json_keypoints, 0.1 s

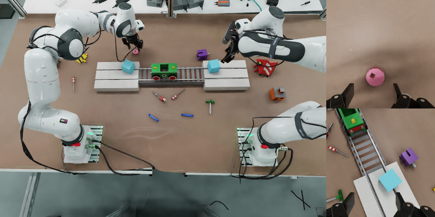R 407 -301 264, 12 28 -95, 92 -40 0, 73. L 623 246 52, -1 1 -100, -27 -96 0, 68. Camera -248 14 1157, 36 2 -93, 1 -100 -2
{"right": {"points": [392.2, -334.5, 377.9, 364.0, -282.2, 263.7, 449.3, -319.8, 263.5]}, "left": {"points": [624.3, 244.9, 171.6, 611.1, 203.4, 51.4, 635.3, 288.2, 51.8]}}

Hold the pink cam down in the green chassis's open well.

{"right": {"points": [392.3, -334.5, 378.0, 364.2, -282.3, 263.8, 449.2, -319.7, 263.6]}, "left": {"points": [630.1, 243.0, 154.6, 618.1, 200.7, 34.6, 641.9, 285.3, 34.6]}}
